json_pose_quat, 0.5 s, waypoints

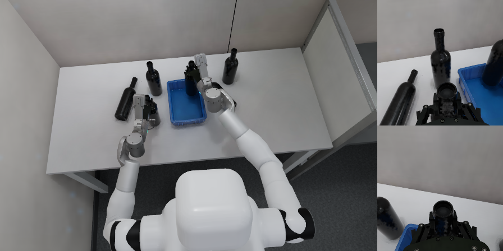R 701 1 235, 90 28 -33, 30 -95 0, 26. L 554 208 212, 93 -11 -34, -12 -99 0, 27. Camera -23 44 1222, 40 -1 -91, -7 -100 -2
{"right": {"position": [0.701, 0.001, 0.235], "rotation": [0.087, -0.806, -0.126, -0.572], "gripper": 0.026}, "left": {"position": [0.554, 0.208, 0.212], "rotation": [0.033, 0.818, -0.051, 0.573], "gripper": 0.027}}

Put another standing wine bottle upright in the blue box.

{"right": {"position": [0.700, 0.000, 0.215], "rotation": [0.085, -0.808, -0.127, -0.569], "gripper": 0.049}, "left": {"position": [0.555, 0.206, 0.244], "rotation": [0.033, 0.818, -0.052, 0.572], "gripper": 0.000}}
